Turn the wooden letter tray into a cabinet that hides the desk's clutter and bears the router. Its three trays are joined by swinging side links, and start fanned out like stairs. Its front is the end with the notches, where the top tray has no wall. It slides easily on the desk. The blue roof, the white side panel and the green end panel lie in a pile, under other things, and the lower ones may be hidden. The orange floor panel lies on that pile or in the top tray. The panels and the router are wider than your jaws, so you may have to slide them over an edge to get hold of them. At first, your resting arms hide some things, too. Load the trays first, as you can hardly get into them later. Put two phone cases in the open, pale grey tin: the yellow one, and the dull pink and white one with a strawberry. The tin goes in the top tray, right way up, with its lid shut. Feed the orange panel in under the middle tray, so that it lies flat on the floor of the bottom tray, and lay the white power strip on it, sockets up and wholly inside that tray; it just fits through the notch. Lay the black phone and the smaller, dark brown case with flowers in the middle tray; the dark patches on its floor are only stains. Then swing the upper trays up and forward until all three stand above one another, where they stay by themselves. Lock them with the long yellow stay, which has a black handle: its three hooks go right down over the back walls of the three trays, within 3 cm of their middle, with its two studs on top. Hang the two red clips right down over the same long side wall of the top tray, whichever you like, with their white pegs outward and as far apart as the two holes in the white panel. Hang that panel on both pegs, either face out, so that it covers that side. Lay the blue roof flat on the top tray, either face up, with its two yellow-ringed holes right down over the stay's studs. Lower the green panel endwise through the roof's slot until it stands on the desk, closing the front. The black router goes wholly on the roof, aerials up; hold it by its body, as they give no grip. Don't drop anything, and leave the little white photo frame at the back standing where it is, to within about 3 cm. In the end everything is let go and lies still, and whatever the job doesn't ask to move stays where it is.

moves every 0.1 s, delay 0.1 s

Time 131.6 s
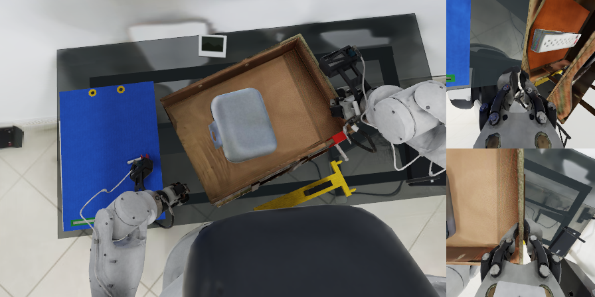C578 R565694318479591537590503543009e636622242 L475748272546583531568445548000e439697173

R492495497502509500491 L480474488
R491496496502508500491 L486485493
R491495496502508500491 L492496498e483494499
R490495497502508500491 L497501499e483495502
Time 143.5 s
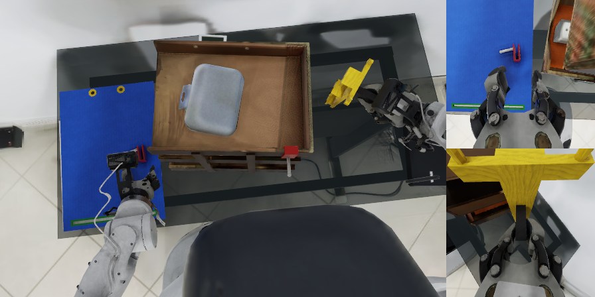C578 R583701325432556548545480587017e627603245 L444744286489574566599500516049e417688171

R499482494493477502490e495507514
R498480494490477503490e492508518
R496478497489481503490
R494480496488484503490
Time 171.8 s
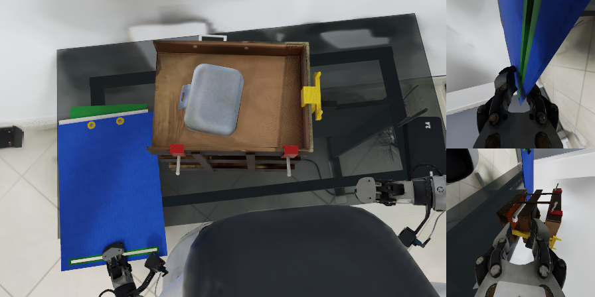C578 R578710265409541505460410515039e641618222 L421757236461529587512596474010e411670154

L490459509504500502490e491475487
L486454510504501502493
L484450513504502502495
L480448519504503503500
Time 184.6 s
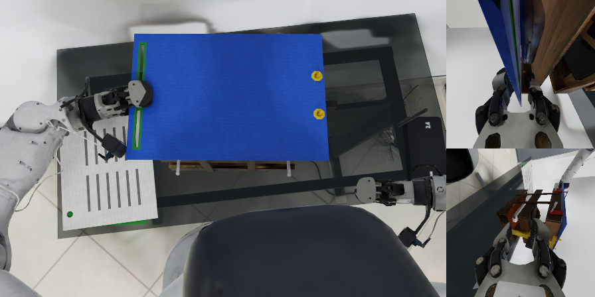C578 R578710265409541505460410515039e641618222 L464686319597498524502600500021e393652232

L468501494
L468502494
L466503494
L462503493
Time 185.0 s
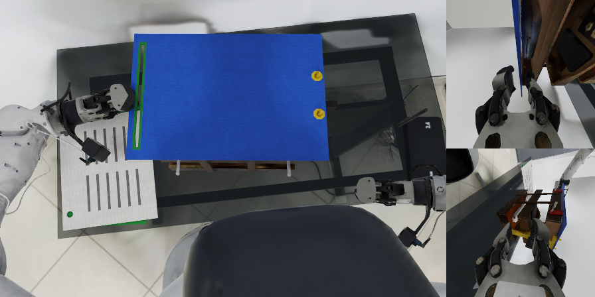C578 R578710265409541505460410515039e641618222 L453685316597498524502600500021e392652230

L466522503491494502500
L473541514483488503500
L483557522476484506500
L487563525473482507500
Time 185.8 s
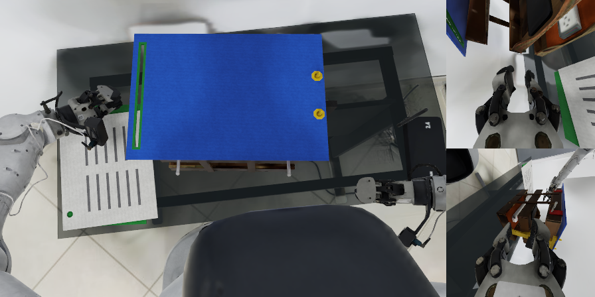C578 R578710265409541505460410515039e641618222 L435719331578535552499584447021e393654232

L492524522476483515500
L491521521476484516500e509495516
L492517519477486518500e515497522
L490515520478487520500
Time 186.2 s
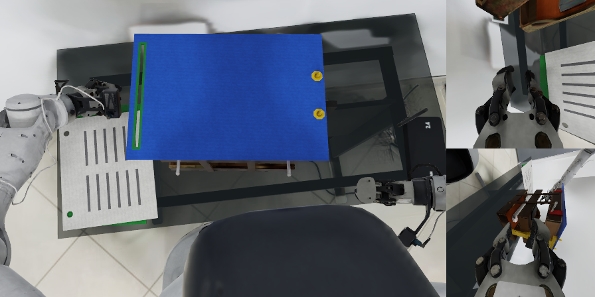C578 R578710265409541505460410515039e641618222 L429733339552570549499558419021e396650237

L485519515480491524500
L482524509482495527500
L475533495488505529500
L470539487493515529500
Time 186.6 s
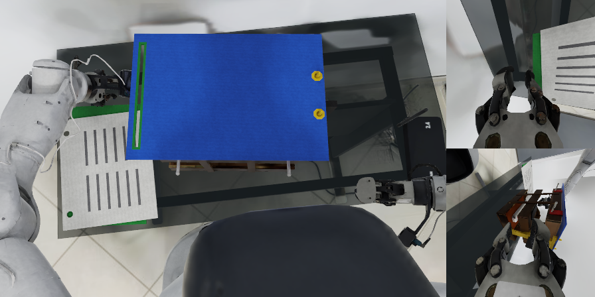C578 R578710265409541505460410515039e641618222 L420744343514595529489530405021e407650250

L462540473492518527500
L459535465491518526500
L460511465487516526500
L465489467484514526500e503476509
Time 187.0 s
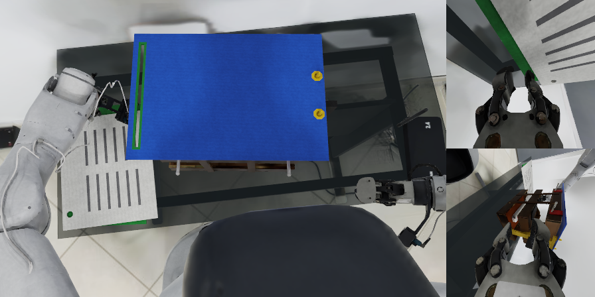C578 R578710265409541505460410515039e641618222 L405756331486598517461510408021e412651253

L480491484490509517500e509482511
L489506494495506510500
L494510496498503504500
L497505497
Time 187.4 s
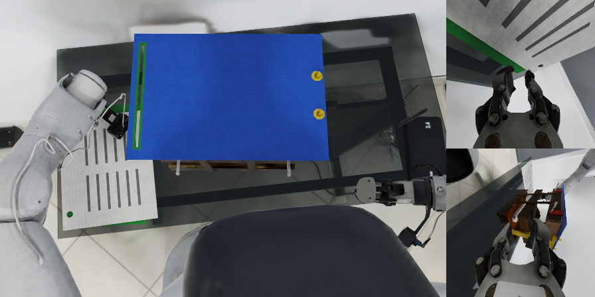C578 R578710265409541505460410515039e641618222 L398755325468594507451490414021e414647256

L498502498
L498501498
L498501498
L498501498
L499501499
L499501499
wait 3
L498506499500500500540
L496512499500500500540
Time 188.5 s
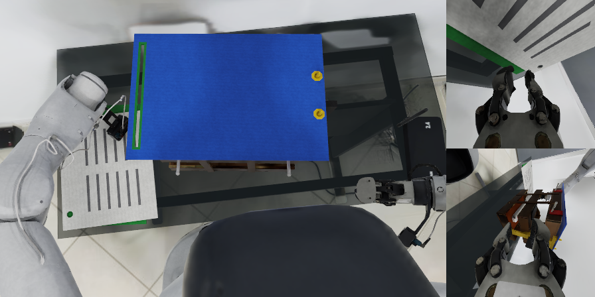C578 R578710265409541505460410515039e641618222 L397756324467594507450489414027e415648256

L496515498499500500540
L496515498499500500540
L496514498500499500540
L496514498500499501533
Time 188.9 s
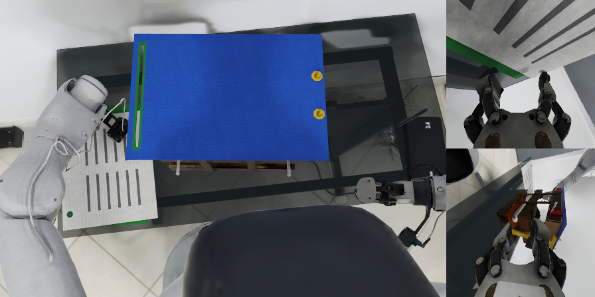C578 R578710265409541505460410515039e641618222 L395762324467594507450489414094e418652257

L498514499500500500517e514508504
L500513499500500500506e515508504
L496505500
L499501501
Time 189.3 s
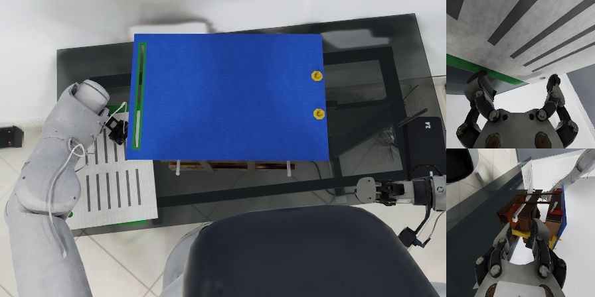C578 R578710265409541505460410515039e641618222 L395766324467594507450489414111e421655258

hold
hold
L500502499
L500503499
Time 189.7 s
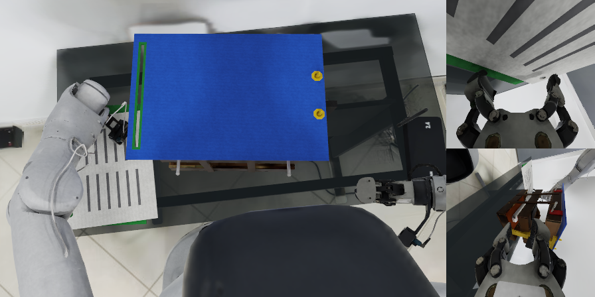C578 R578710265409541505460410515039e641618222 L394767324467594507451489414111e422655258

L501503499
L501503500
L501503500
L500503500
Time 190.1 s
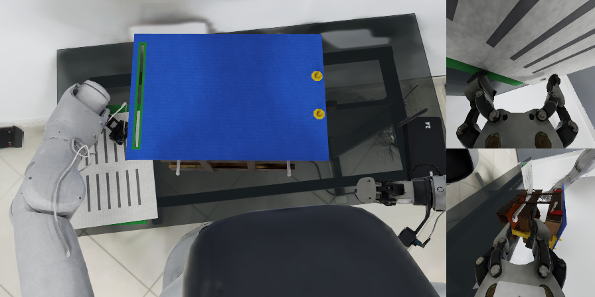C578 R578710265409541505460410515039e641618222 L395768324467594507451489414111e423656258

L500500500
L500500500
hold
hold
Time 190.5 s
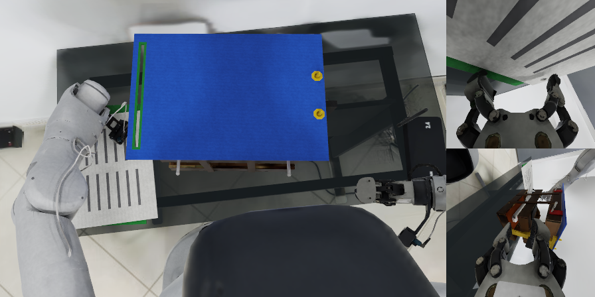C578 R578710265409541505460410515039e641618222 L395768324467594507451489414111e423656258

L501500493
L501501487
L503502483
L504503482
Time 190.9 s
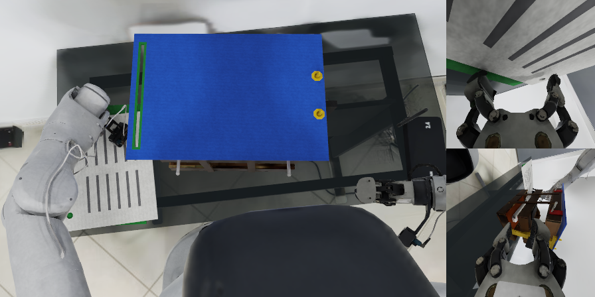C578 R578710265409541505460410515039e641618222 L394767322466594508451489414111e419654257

L505502480
L505503479
L505504479e489488497
L505504479e491488498
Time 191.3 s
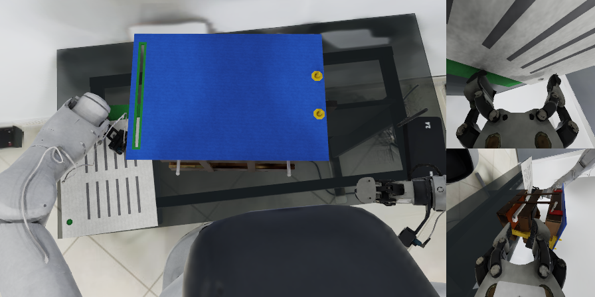C578 R578710265409541505460410515039e641618222 L395767316466594509451490413112e413650254

L503503478
L503502476
L503503476
L504504477
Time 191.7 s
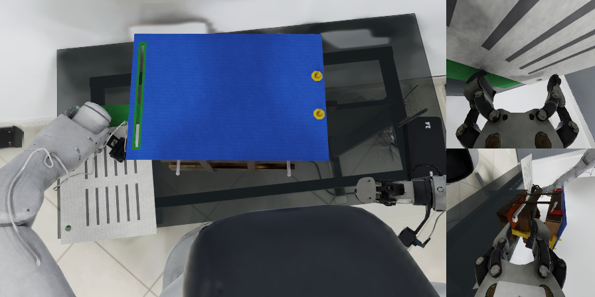C578 R578710265409541505460410515039e641618222 L396767310466594509451490414112e409646253

L504504483e499492501
L504504483e500491502
L502502483
L503502482
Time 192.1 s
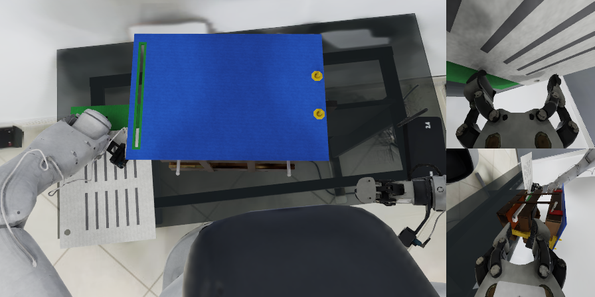C578 R578710265409541505460410515039e641618222 L396767306466594509451491413112e407644252

L502502487
L502502488
L501502488e501493502
L501503486e502493503
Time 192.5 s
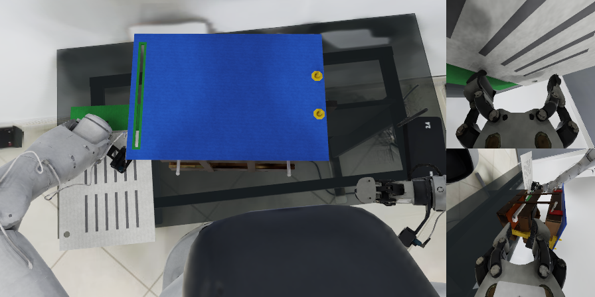C578 R578710265409541505460410515039e641618222 L397767303467594509451490413112e405642251

L500503487
L501503489
L502503490
L501503492
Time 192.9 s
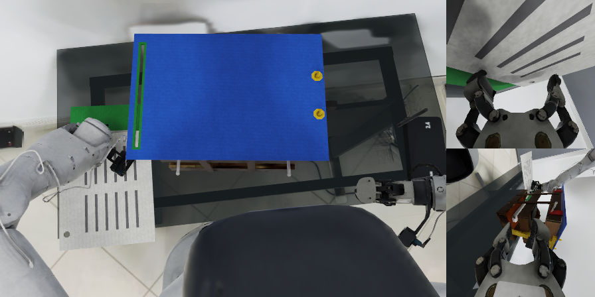C578 R578710265409541505460410515039e641618222 L397767301466594509450490414112e406640251

L501503493
L501503493
L500500500500500500500
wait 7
L500486501500500500460
L500471503500499500460
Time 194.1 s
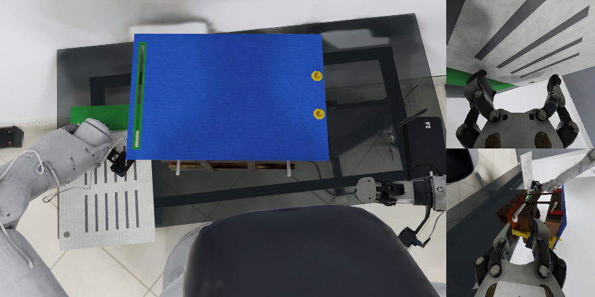C578 R578710265409541505460410515039e641618222 L397766300466594508450490414106e405639251

L502464495499492496460
L505465484498485492460
L507467469498477488467e477471477
L509467461498472486481e474471469
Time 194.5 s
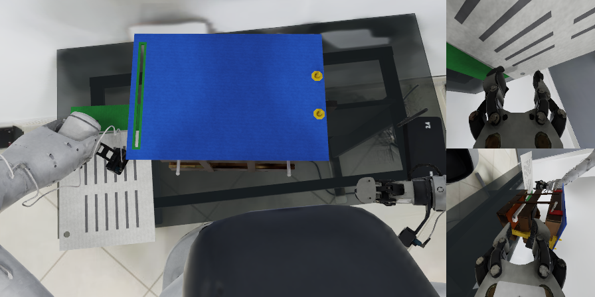C578 R578710265409541505460410515039e641618222 L399754295473596501464491407048e399631245

L505468457498470486494
L505470456499470485500
L507473457500469484500
L509476459500469485500
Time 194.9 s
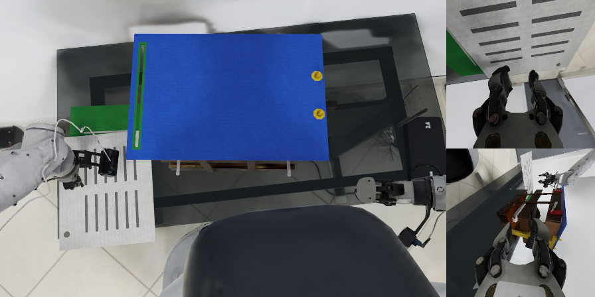C578 R578710265409541505460410515039e641618222 L403742277496600491505491401036e388623227

L511479463500469485500
L514481465501469485500
L515484469501469486500
L517486472500469485500
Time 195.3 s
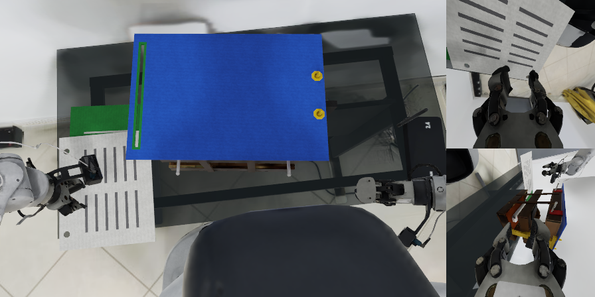C578 R578710265409541505460410515039e641618222 L409734260523597496551485415036e381629197

L516489477501469484500
L515491480501469484500
L513494480501469484500
L511498479502469483500
